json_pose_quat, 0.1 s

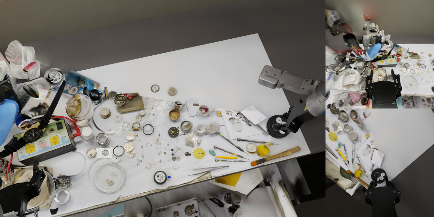R 335 -328 36, 17 12 -98, 57 -82 0, 31. L 460 311 159, 81 -10 -58, -14 -99 -2, 70. Camera 194 105 847, 36 -18 -92, -45 -90 0
{"right": {"position": [0.335, -0.328, 0.036], "rotation": [0.030, -0.949, -0.296, -0.101], "gripper": 0.031}, "left": {"position": [0.460, 0.311, 0.159], "rotation": [0.020, 0.887, -0.067, 0.456], "gripper": 0.070}}

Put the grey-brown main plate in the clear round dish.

{"right": {"position": [0.343, -0.321, 0.052], "rotation": [0.029, -0.951, -0.291, -0.102], "gripper": 0.034}, "left": {"rotation": [0.020, 0.887, -0.067, 0.457]}}
